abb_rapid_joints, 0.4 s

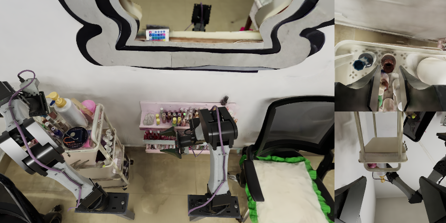R joints 10 126 45 7 -69 108, 278 -9 100, -6 93 -35, -100 -6 1, 86. L joints 47 108 90 -34 25 28, 364 535 240, 68 11 -73, 18 -98 1, 30. Camera -97 -41 950, 55 1 -83, 3 -100 0
T_ROB_R: MoveAbsJ [10.2,126.2,45.0,7.3,-68.7,107.6], vmax, fine, tool0;
T_ROB_R: g_MoveTo 85.9;
T_ROB_L: MoveAbsJ [47.0,108.3,89.7,-34.4,24.8,27.7], vmax, fine, tool0;
T_ROB_L: g_MoveTo 29.7;

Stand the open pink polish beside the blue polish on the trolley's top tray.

T_ROB_R: g_MoveTo 87.0;
T_ROB_L: MoveAbsJ [49.7,103.1,99.3,-49.5,26.5,30.3], vmax, fine, tool0;
